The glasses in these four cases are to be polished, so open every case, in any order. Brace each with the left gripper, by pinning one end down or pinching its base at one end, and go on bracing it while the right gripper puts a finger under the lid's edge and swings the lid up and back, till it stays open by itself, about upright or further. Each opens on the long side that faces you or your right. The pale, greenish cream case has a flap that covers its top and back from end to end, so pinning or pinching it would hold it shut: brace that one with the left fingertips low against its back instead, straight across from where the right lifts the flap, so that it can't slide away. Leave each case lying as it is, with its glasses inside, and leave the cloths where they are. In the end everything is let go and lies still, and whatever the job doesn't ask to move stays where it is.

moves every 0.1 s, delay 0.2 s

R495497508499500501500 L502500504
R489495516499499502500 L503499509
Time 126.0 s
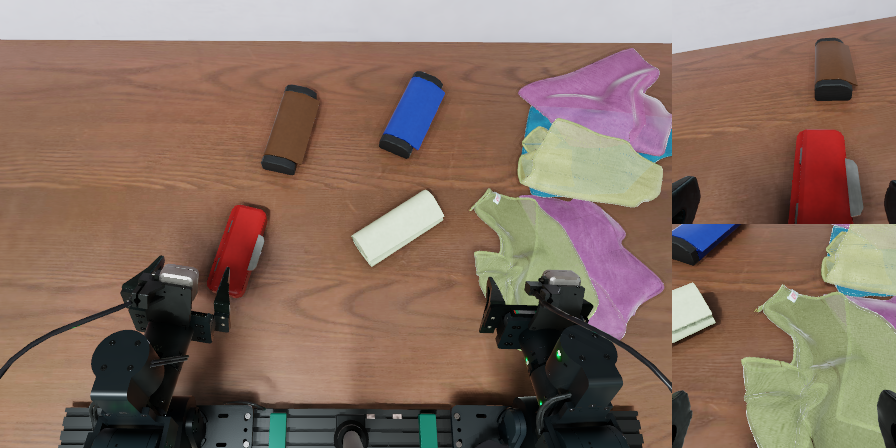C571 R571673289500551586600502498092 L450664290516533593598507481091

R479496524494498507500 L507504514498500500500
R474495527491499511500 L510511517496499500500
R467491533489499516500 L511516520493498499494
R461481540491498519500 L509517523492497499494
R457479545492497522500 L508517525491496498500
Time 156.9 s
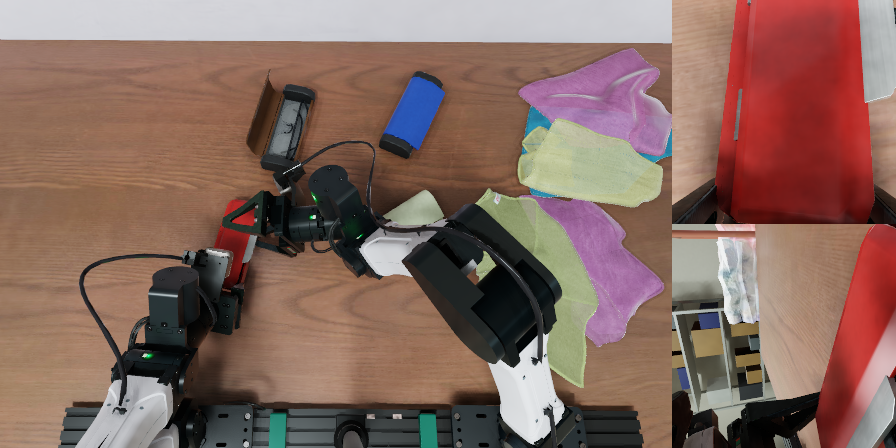C571 R461680310403525498525597498091 L452698290517577561597497478064

R499498498 L504503496
R500498499 L503503496
R500498499 L502503497
R500498500 L502503497
R500497500 L502502498
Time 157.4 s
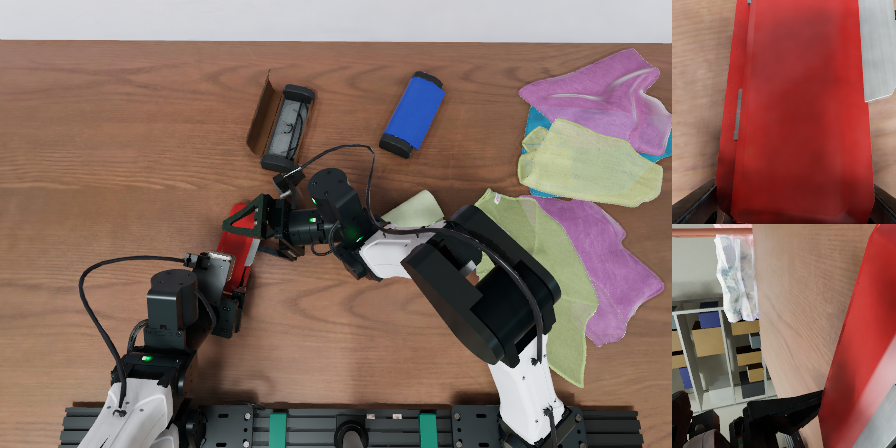C571 R461681308403525497525597496091 L453699290519577561597496475064

R499497500 L501502498
R500497500 L501502498
R500497500 L501502498
R499497500 L501502498
R500498501 L501501498
R500498501
R500498501
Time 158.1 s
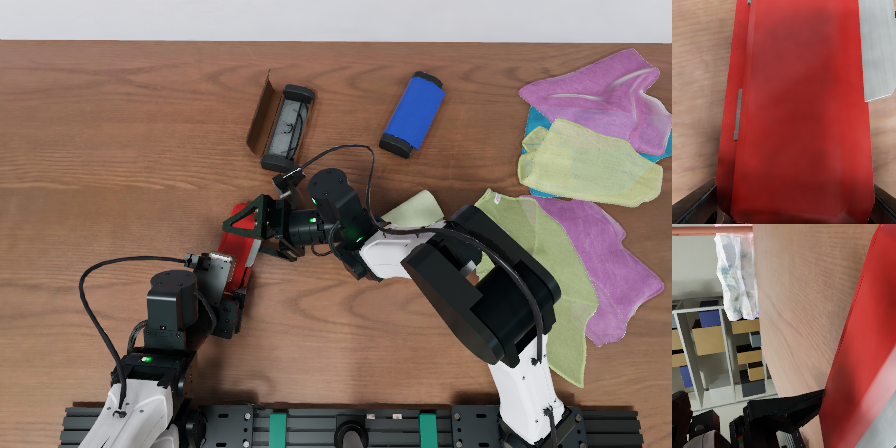C571 R461681308403525496525597496091 L453699290520577561596496474064

R500498501
R500498501
R501494501502499502500
R501489501503497504500
R501485501504496506500
R501483501505496507500
R493483505501500502500
R486485509496504497500
R480482512497504497500
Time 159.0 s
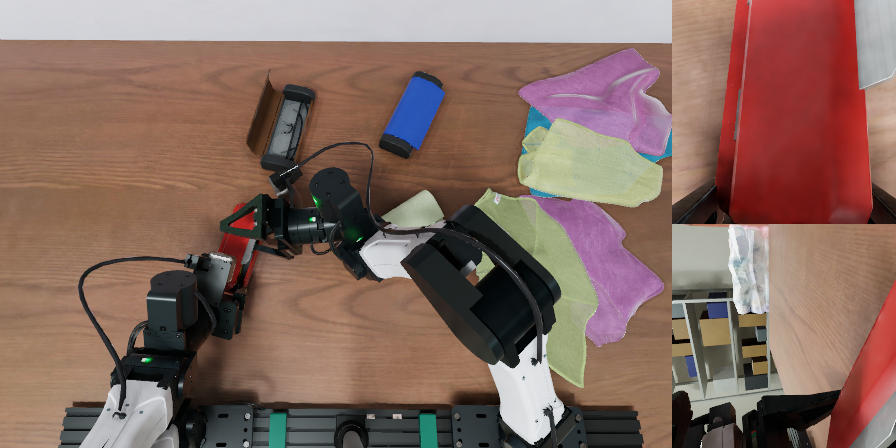C571 R460678307402520494520598500091 L454699289520577561596495474064

R476474515501504500500
R479475514503504501500
R482480514503504501500
R481480513504503502500
R481481513504502503500
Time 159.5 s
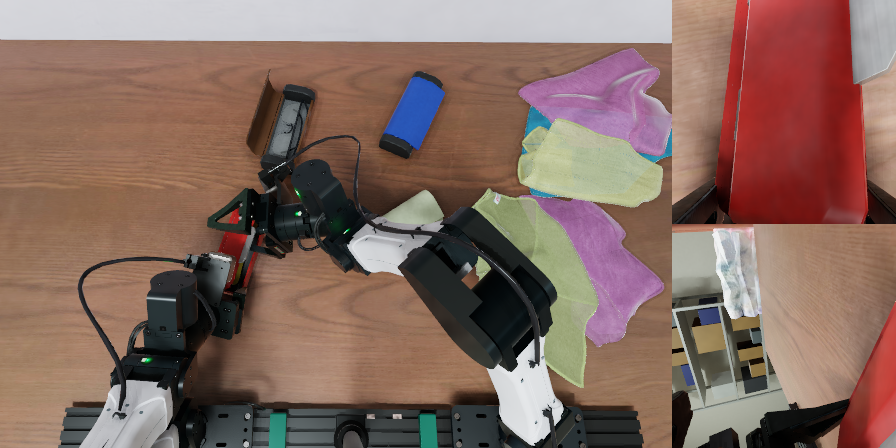C571 R455678308404526494527596493091 L454699289520577561596495474064

R482483513504502503500
R483487513503502503500
R483491512502502502500
R484495511
R488496510
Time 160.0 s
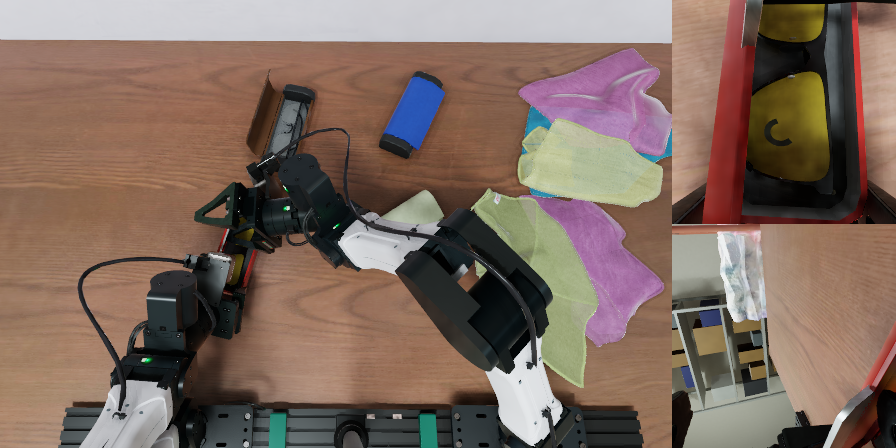C571 R451674310403525494526596495091 L453699289520577561597495475064

R491498509
R493500509
R494501508
R494501508
R495502507
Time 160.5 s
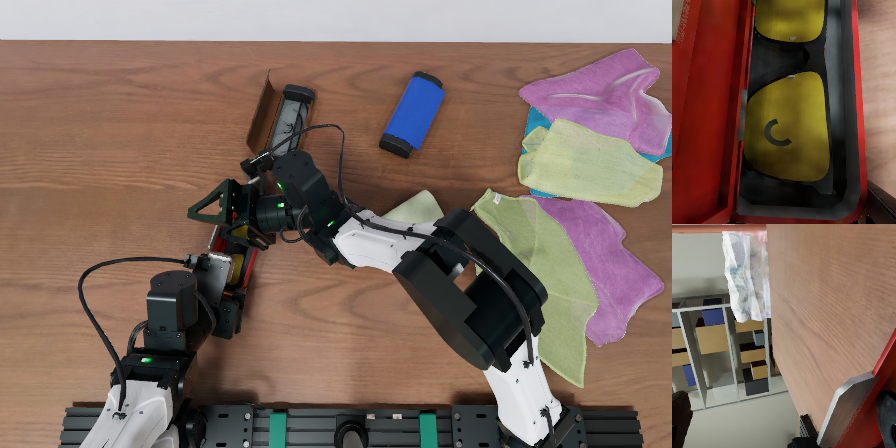C571 R449673311403524494524597496091 L453699289520577561597495475064

R496502506
R498502505
R500502505 L502500500
R500502504 L502500500
R500502504 L503500500
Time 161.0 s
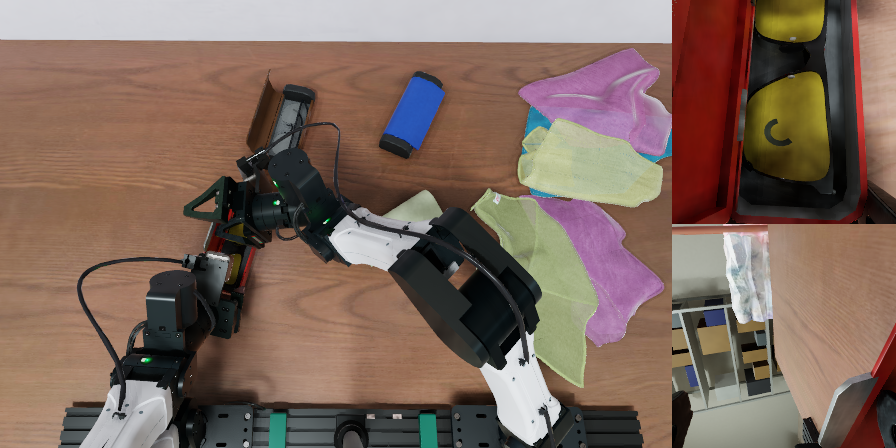C571 R448673311403524494524597495091 L453699289518577561597496476064

R500501503 L503500500
R500501502 L503500500
L503500500
L503500500
R503498501 L503500500500501499528
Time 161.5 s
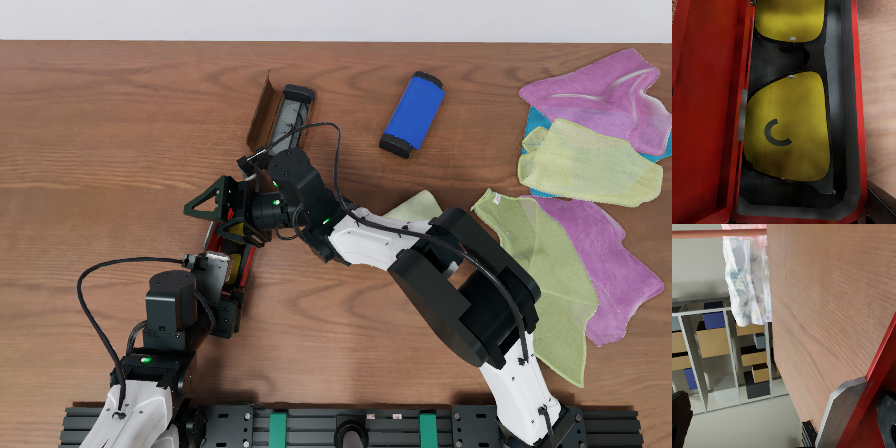C571 R448673312403524495525597495091 L452699290518577561597496476064

R506496500 L503500500500501499528
R511493496 L498491495501499500517
R516490492498497500500 L491480492503496501500
R530483492498498500500 L490463491506495501495
R545477494497500499500 L490450492508495501495
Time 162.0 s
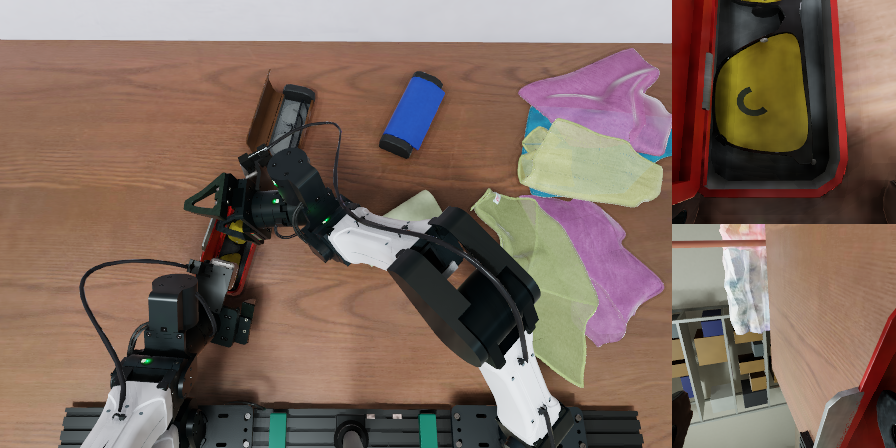C571 R447673314403525499525597496091 L454701283522581554596493472090

R559472502498502499500 L498432501512495501500
R565470508499502500500 L506422508513496501500
R566477510499501500500 L519428520512495501500
R565484509498500500500 L525436531510491500500
R563489508498499500500 L529452540508488500500
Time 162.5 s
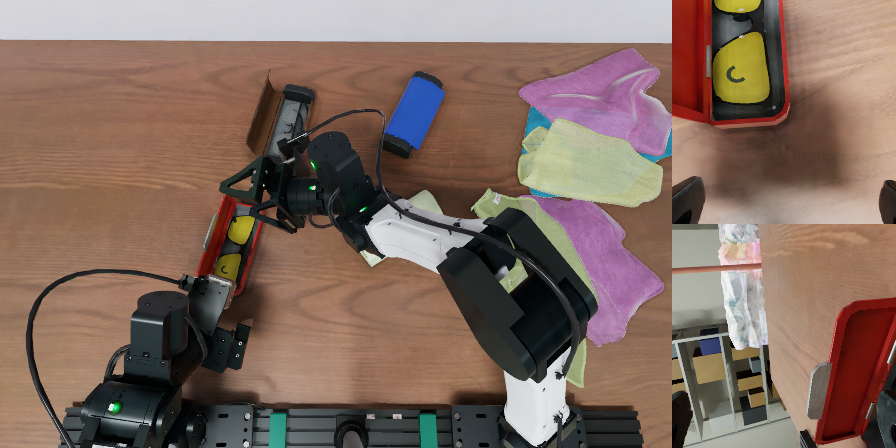C571 R464668321405529508529596492091 L458685276526581553593493465086

R561490507498498501500 L530460549508485499500
R560490508499498501500 L532467553509485498500
R559490508499498501500 L533471556509487498500
R557488510500498502500 L535475557509489497500
R554483514503498503500 L537477559510491497500
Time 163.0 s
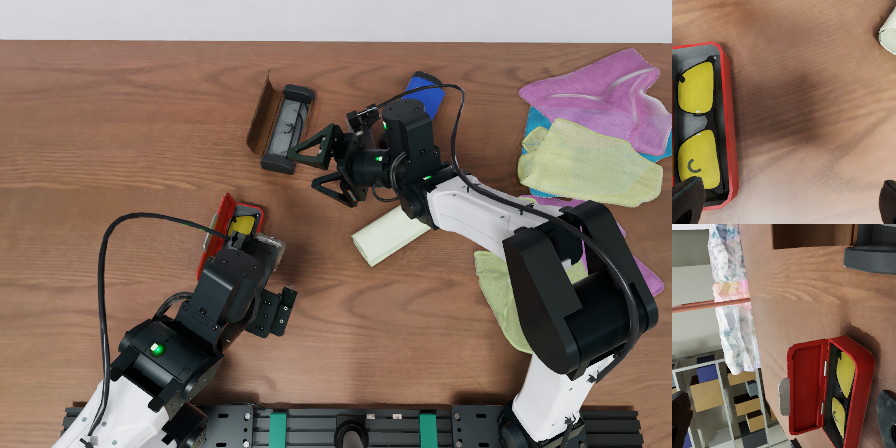C571 R490668334408535517533593485091 L475674289527580553592495462086

R551478518505498504500 L538479559510492496500
R550480519505498504500 L539482560510494497500
R550487519503498504500 L539485560510495497500
R550495520501498503500 L539487560510495497500
R549501521500499503500 L539490560510496497500
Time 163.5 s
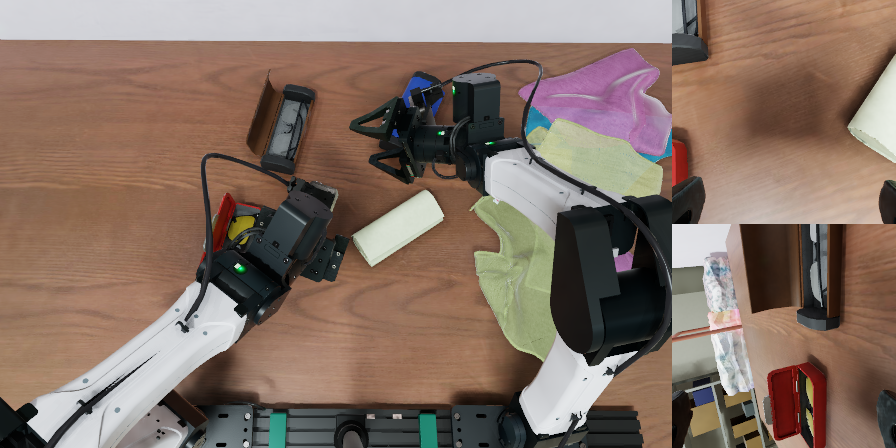C571 R513667346411539526535592483091 L493674309528579555592495461086

R548500522502499503500 L539493560510497497500
R548499523502500504500 L538496560510498497500
R548500523502500504500 L538499560510500497500
R544503523502500504500 L536502557509500496500
R541505522502500504500 L534504554509501496500
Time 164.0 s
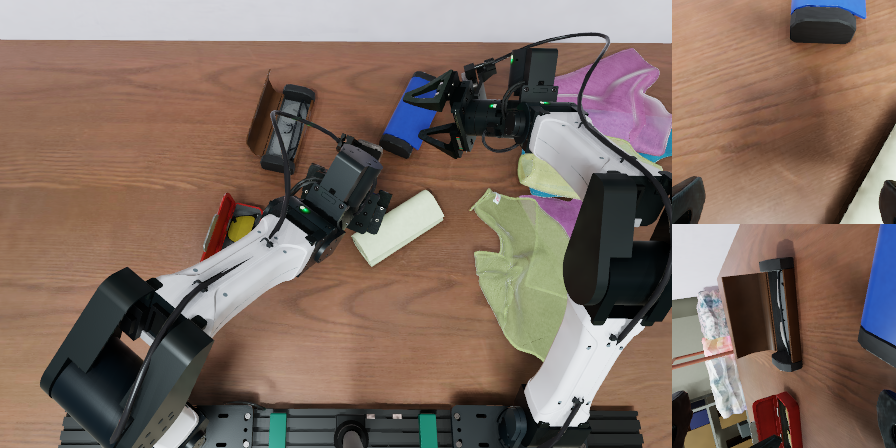C571 R536670361416543532538590478091 L509680329531576558591495458086

R530509518502500505500 L526505548508500496500
R522512515501499505500 L521505543508500497500
R509514507499499506500 L514502535507498497500
R501513502499498506500 L509500531507497497500
R498506497499498506500 L503492526507495497500
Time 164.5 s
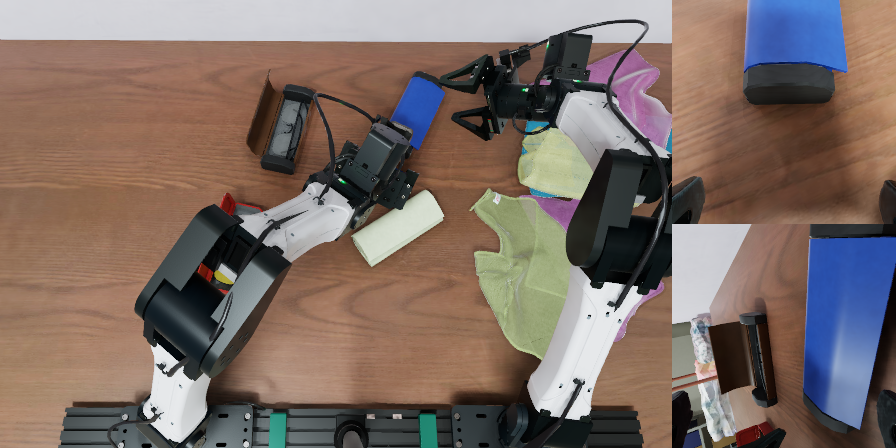C571 R551676373419545537540589478091 L522691344536573558587495452086

R498500495499498507500 L500486523506495497500
R498495494499498507500 L498481521506494497500
R497495493498498507500 L498480521507494497500
R497495492498498507500 L497482520506494497500
R498495492498498507500 L497483520506494497500
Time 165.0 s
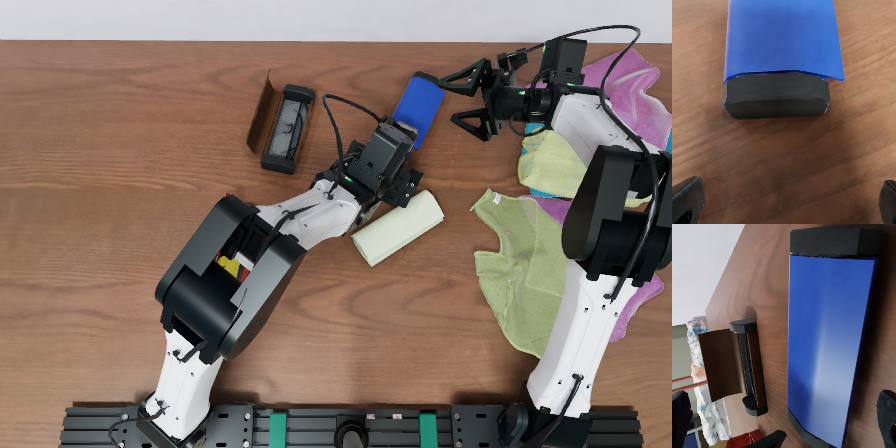C571 R552680375419545538540589479091 L525694346537572558586495450086

R497495492498498507500 L496486517505494498500
R498497492498498506500 L495492511503495499500
R499499493498499504500 L495497506502496500500
R500500494498499502500 L497499503501497499500
R500500496 L498500502
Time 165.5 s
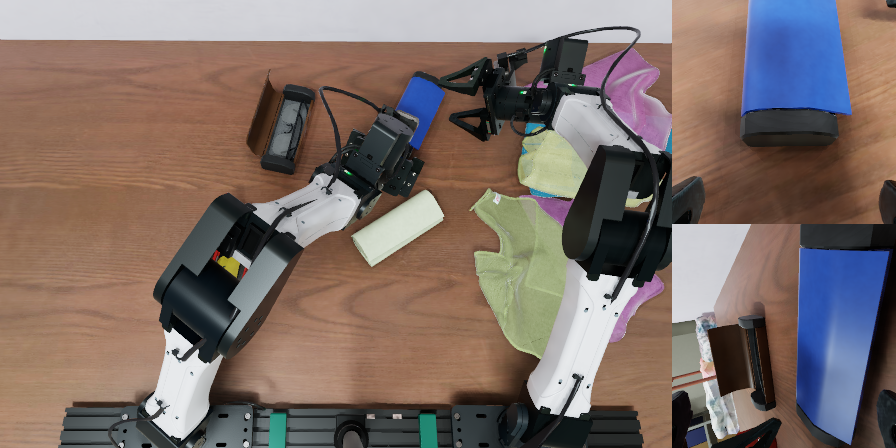C571 R551679374417542537536591479091 L525690350537569562587496452086

R500499498
hold
hold
hold
hold
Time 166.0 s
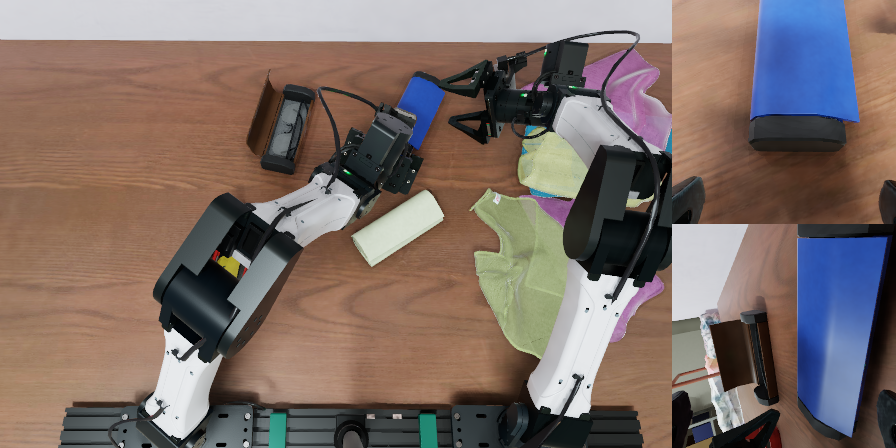C571 R551679373416541536535591478091 L524689351537568564589496454086

hold
hold
R497506504 L504508505
R494512507 L508514510
R494513508 L507513510
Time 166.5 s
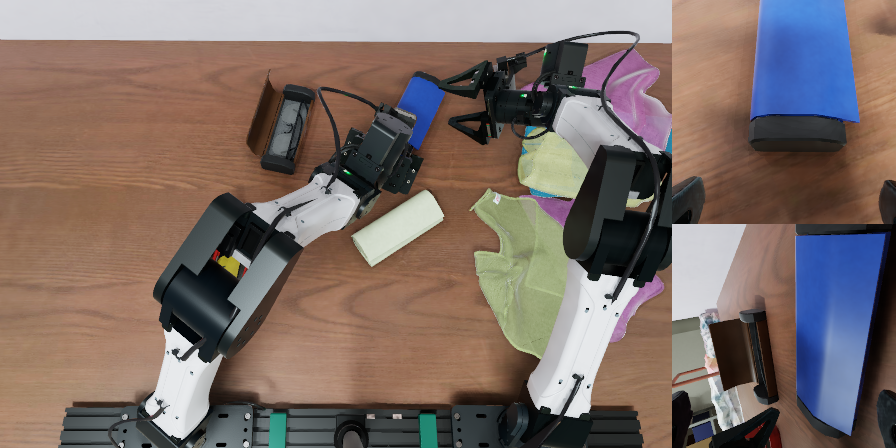C571 R551679373416541535535591477091 L525690351537568564589495454086

R492519507499499500500 L507510510
R491522508 L507504511501499499500
R489521509 L508503511
R488514511 L506505509
R489508511 L505503506
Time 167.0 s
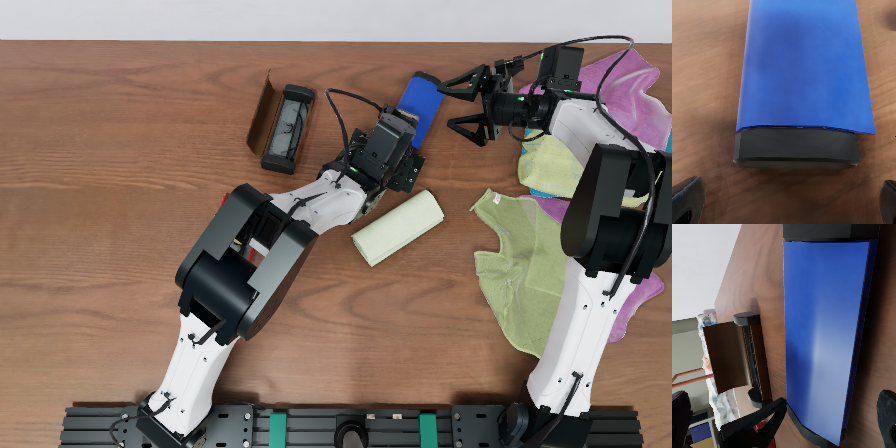C571 R551683374416541535535591478091 L527696355536569563589496454086

R490507511 L504502506
R491508511 L504502507
R491509511 L504502507
R490510511 L504504506
R491508510 L503502505
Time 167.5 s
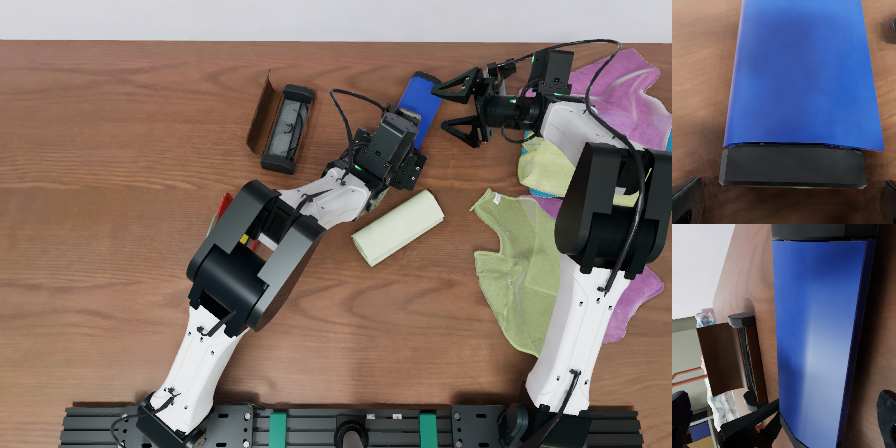C571 R549685374415541535535591478091 L528699357536569563589495455086

R493506509 L502499504
R494504509 L502496503
R495504509 L502495503
R495504509 L502495503
R494504509 L502496502
R495503506 L501497502
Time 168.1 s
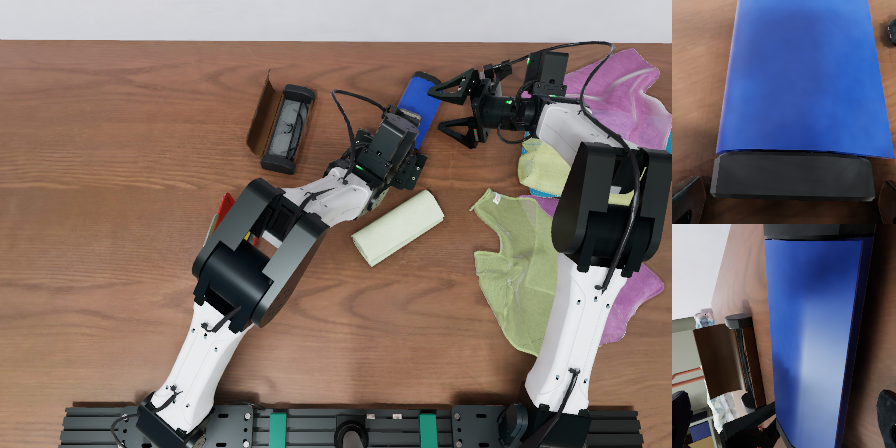C571 R548687375415541535535591478091 L529701358536569563589495455086

R497503503
R499501502
hold
hold
hold
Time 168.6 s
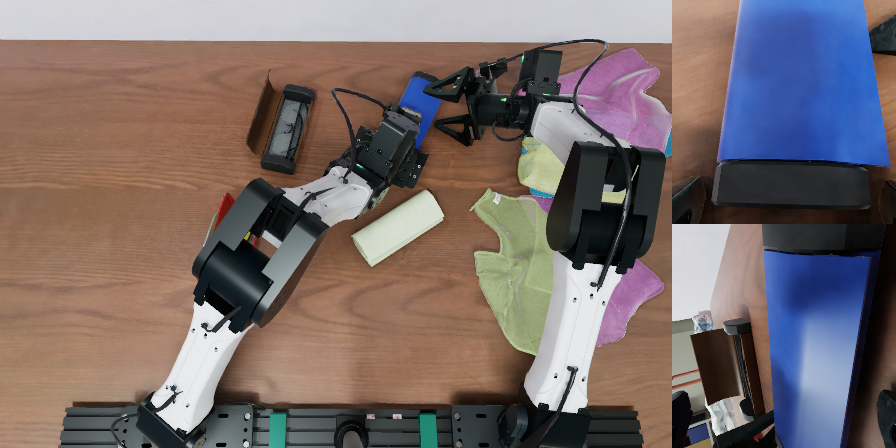C571 R546688377416541535535591478091 L529700358536568564589495455086

hold
R498499500500499500500 L500500500500500501472
R496498500501498500500 L500500499500500500472
R493498500 L500501499500500500486
R491498498501497501500 L500501499499500501494
R490497498502496502500 L500501499499500501494
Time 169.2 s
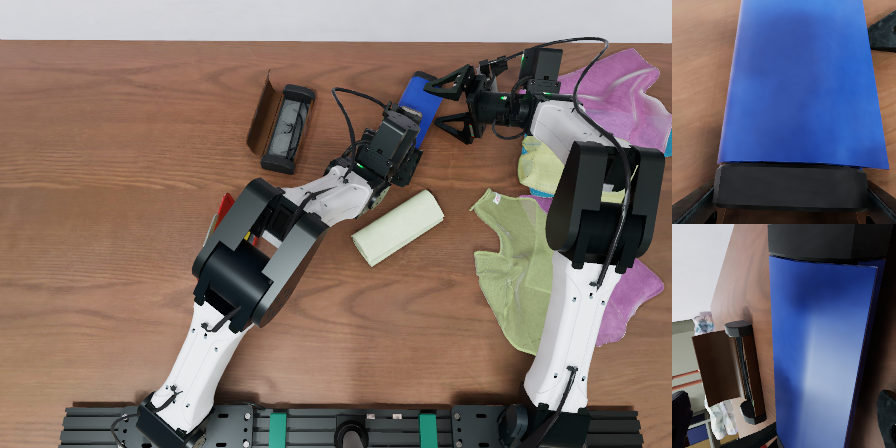C571 R546687378416541535535591479091 L529700359536568564589495455064

R492495498503496503500 L500501499500500500494
R495491498504495505500 L500501499500500500504
R497486497505495507500 L500502499
R498484496506494508500
R498483494506493509500
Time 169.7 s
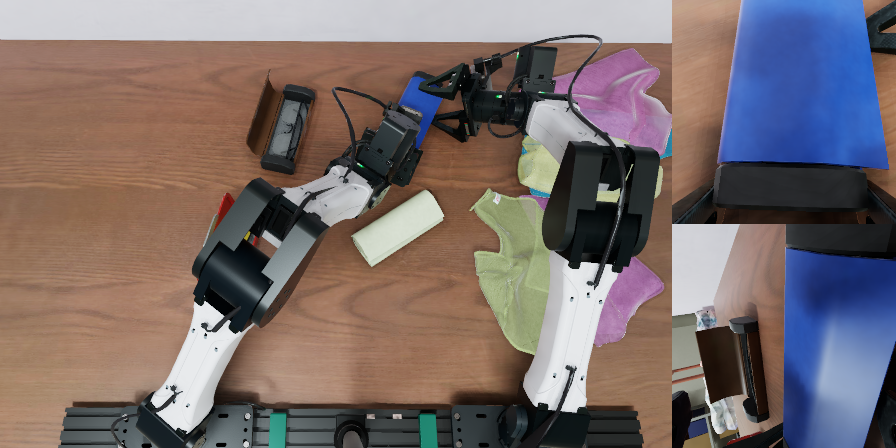C571 R543686378414538534534592483091 L529699359536568564589495455064

R494480493508491509500 L501501498
R492477493510490510500 L501501498
R484475501502495507500 L501501498
R476475507492500505500 L502501498
R470474512491503503500 L501501498
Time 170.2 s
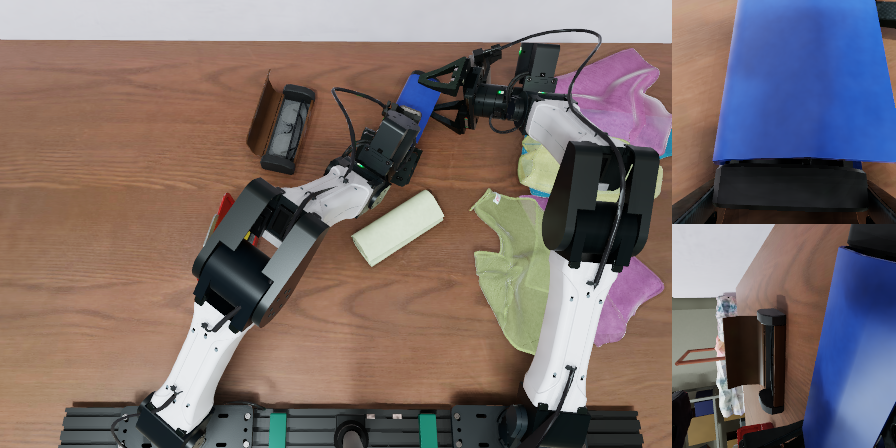C571 R541680378410528532528596494091 L529699359535568564590496456064

R467476512493503502500 L501501498
R475484508495503501500 L501501498
R482487509496504502500 L501501498
R486489509498504502500 L501501498
R485490509498503502500 L501501498
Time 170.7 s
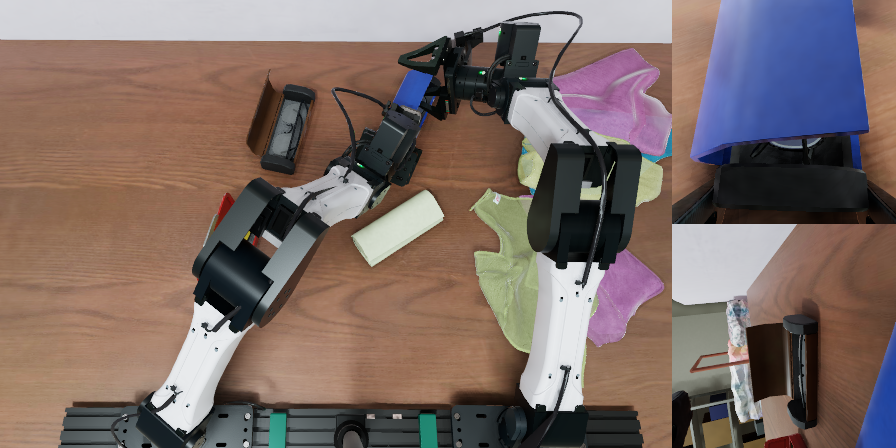C571 R531674383410528532525596487091 L529699359535568565590496456064

R487492506 L500502498
R489495504500501502500 L500502498
R491497503 L500501498
R491499502 L500501498
R492502501 L500501498
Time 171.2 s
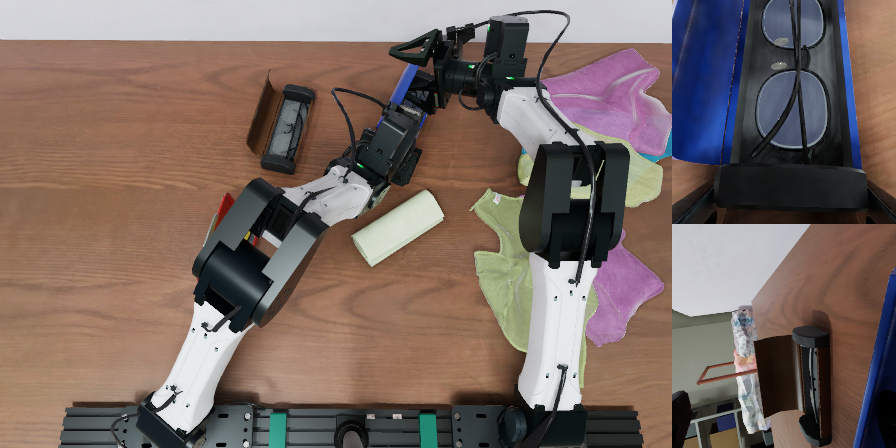C571 R527673386410527535523596484091 L529699359535568565590496456064

R491503502500501500500
R490504502
R492503501
R495502499
R497502499
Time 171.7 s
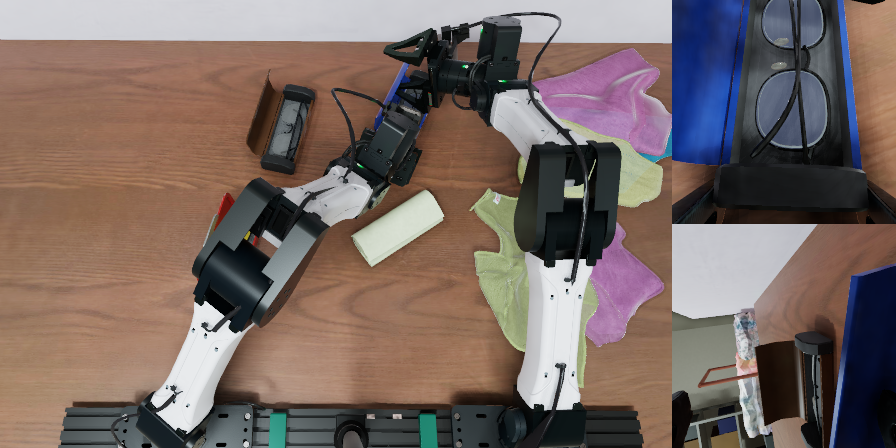C571 R525674387411526536522596485091 L529700359535568565590496456064

R497502499
R497501498
R497502498
R497501499
R497501498
R497501498
R498501498
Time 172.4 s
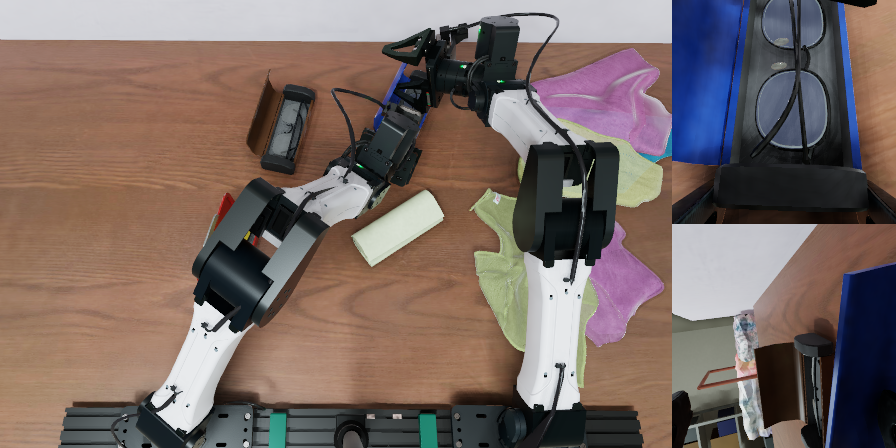C571 R524674387411527537523596485091 L529700359535568565590496456064

R498501498
R499501498
R499501498
R499501498
hold
R499501498
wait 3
R502498498 L500500500500500501522
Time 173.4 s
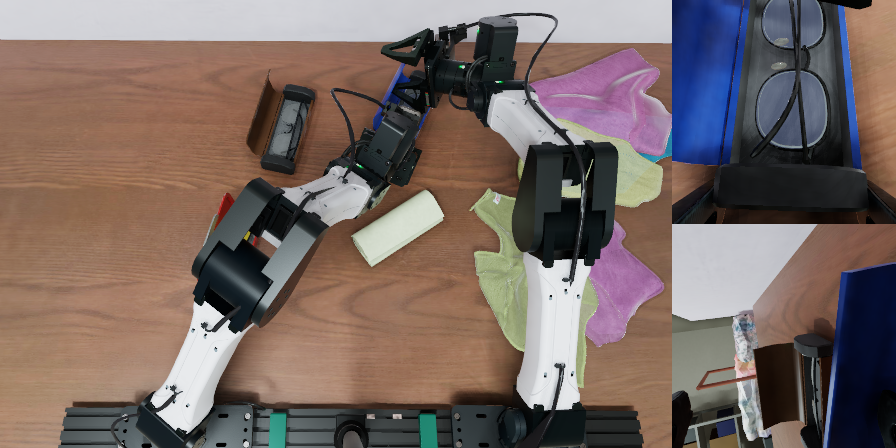C571 R524674387411527537523596485091 L528700359535568565590496456064

R504495497 L500500500500500501522
R508491496 L499488500501501499514
R512487496500501499500 L497475501502501498500
R521479487500502497460 L496470496502508497500
R528467478502503495460 L496465496502513495500
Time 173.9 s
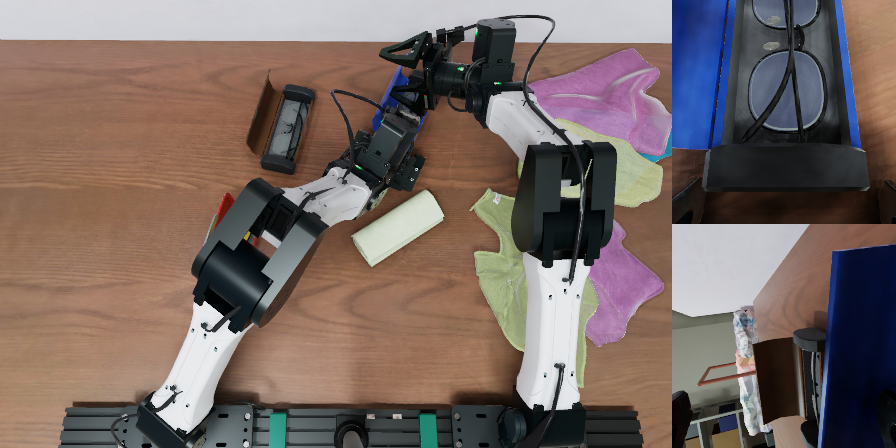C571 R523675386410527534522596483091 L528701356536571561589495454085

R531459466505503493460 L493462495502518494460
R533453461508503492460 L491462494501521493460
R530462455508503491460 L491465489501524493460
R526476452506504490478 L492467486501526492460
R523489451504504489500 L492470483501527492465
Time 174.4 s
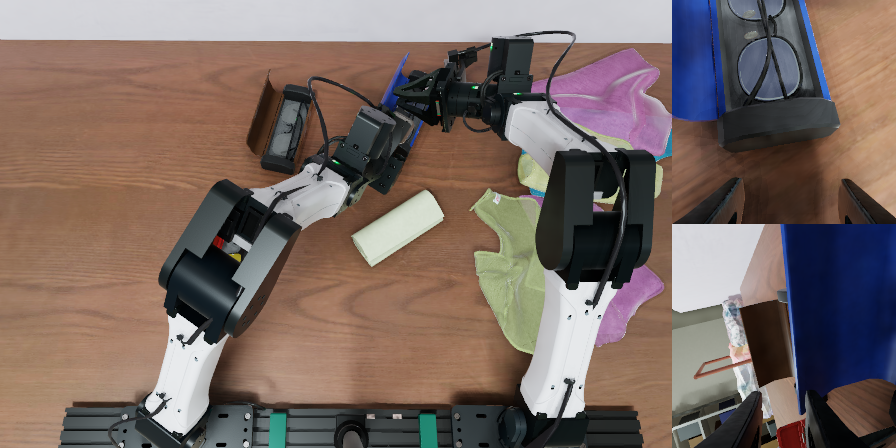C571 R528672370411534531526593475012 L524695351549572549578489438041

R522495451503505488500 L493471482501528492485
R521496452504505488500 L493472482502528492500
R520496452504505488500 L493471482502528491500
R519498452504505488500 L492472481503528491500
R519501452503505488500 L492470483504528490500
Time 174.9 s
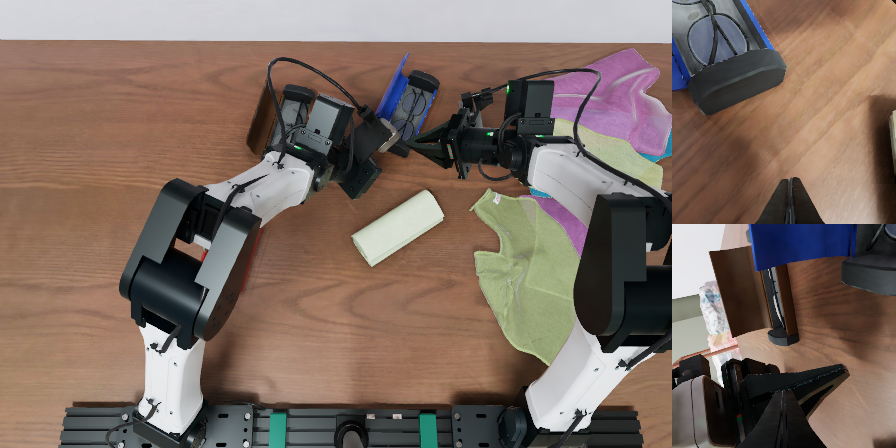C571 R532672346415543531535589472000 L518691342567571524553478418000

R518505452502505488500 L494467487506528489500
R517507452502504488500 L495464492509528488500
R515510452502504488500 L499469496510528487500
R514512452502504488500 L500479496509528487500
R512516456502504489500 L507495503508527488500
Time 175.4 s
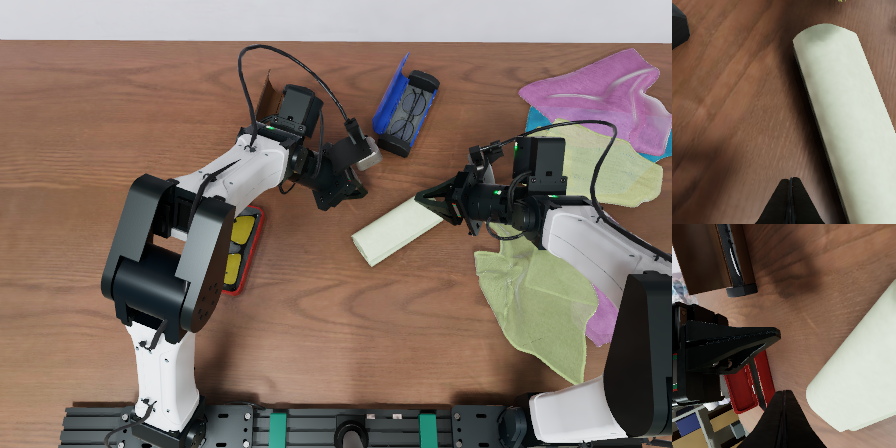C571 R534676322421552531543584468000 L512687330575566492521466408000

R510518460501504489500 L511507508507526489500
R507522471501503490500 L513511513508522490500
R505523481502503490500 L514509514509519490500
R505522494502503492500 L514508512509515491500
R505519501501504494500 L514509511508511493500
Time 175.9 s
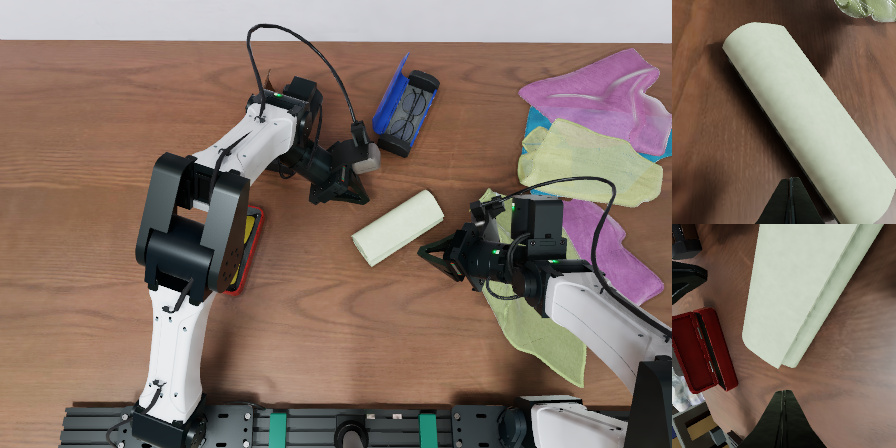C571 R536684303426560530551579466000 L513689327575558467488462408000

R506513505501504495500 L510507509506507495500
R507510502499504496500 L508503506504504496500
R507505502499504496500 L507500506503502497500
R507502503500504497500 L507498506503501498500
R507502503500503497500 L507499506502501498500
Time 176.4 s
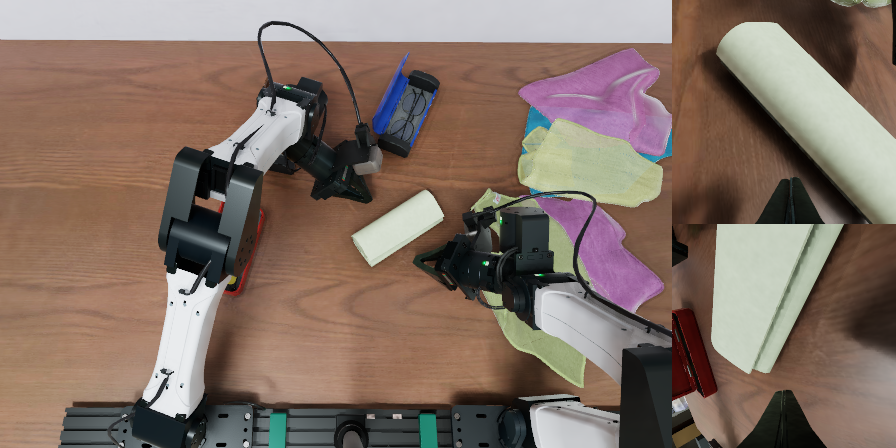C571 R535689301429563531554578467000 L515692329574555461476468408000

R507502503500503497500 L507499506
R506501503500503497500 L505500504
R505500502 L503501501
R503500502
R502498501
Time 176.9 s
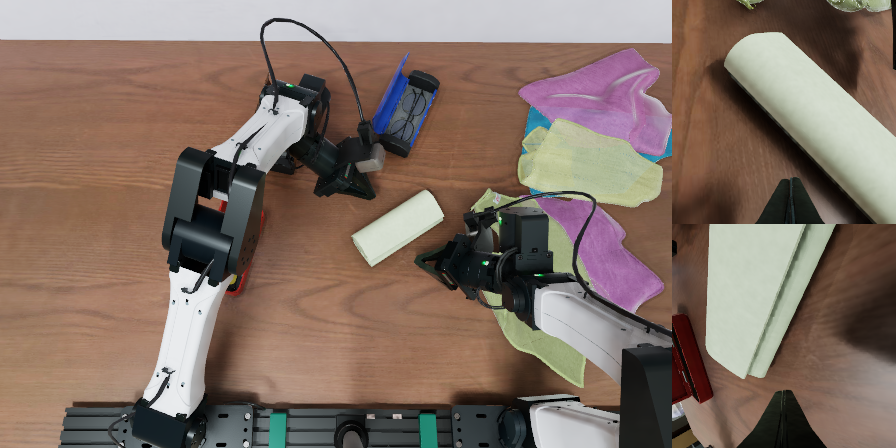C571 R536690302431565532555576466000 L516691331574555462475470408000

R501498501
R500497501
R500497502
R500497502
R500498501
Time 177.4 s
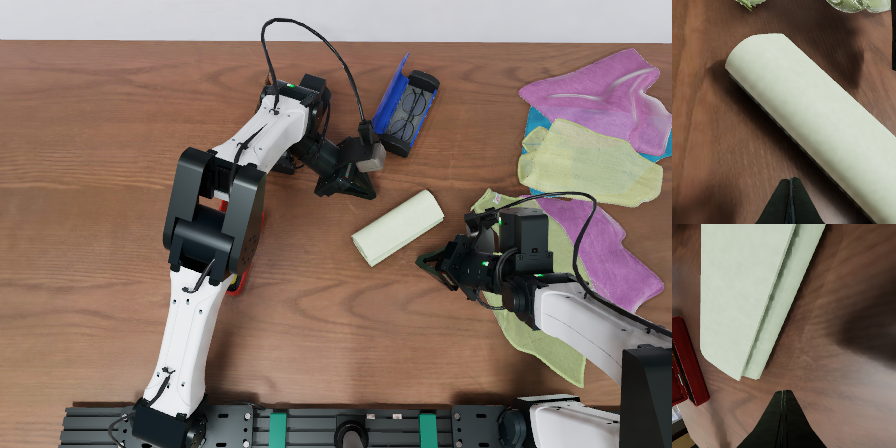C571 R536691302432565533556575465000 L517691331575555462475470408000

R500498501
hold
hold
hold
R498506507 L506506498
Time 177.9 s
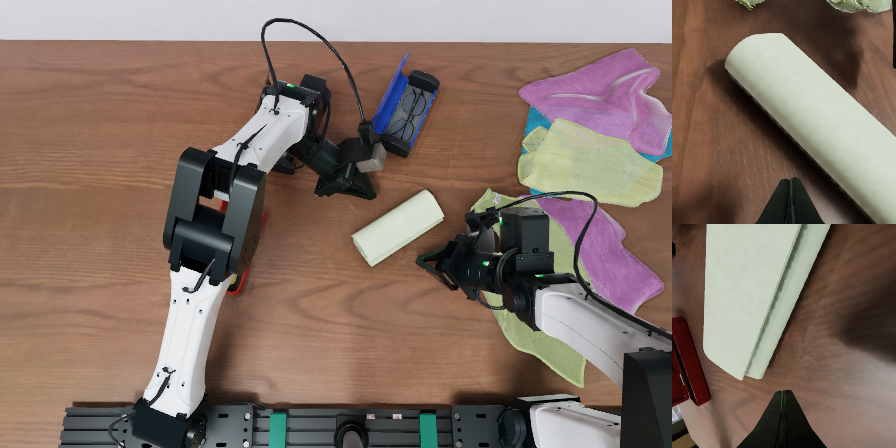C571 R536690302432565533556576465000 L517692331575555462475470408000

R496512512 L510511496
R495513511 L510512495
R494513510 L508515492497498501500
R494509513 L505517491496498502500
R493509512 L504516491495497502500
R493509510 L504513492496498502500
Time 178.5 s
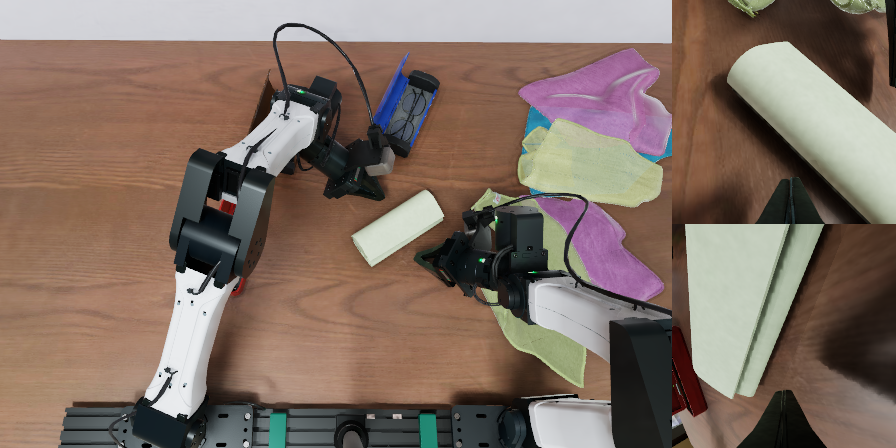C571 R536694304432565534555576464000 L521694331575555463473474407000

R493507509 L502512492495498502500
R493506509 L501511493496498502500
R493506509 L501513494496498502500
R493507510 L502514493496498502500
R494506508 L501513493496499502500
